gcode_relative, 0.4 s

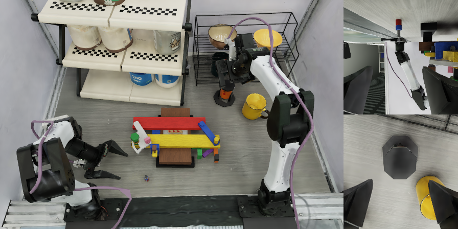R 466 -228 136, 48 11 -87, 22 -98 0, 89. L 132 212 98, -17 -68 -71, 97 -25 1, 80. Camera -193 21 953, 53 0 -85, -2 -100 -1

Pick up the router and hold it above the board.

T1 G91 G1 X10.1 Y3.2 Z-18.5 A0.0 B-0.1 C0.5 S79.8
T2 G91 G1 X0.0 Y0.0 Z0.0 A0.0 B0.0 C0.0 S79.9
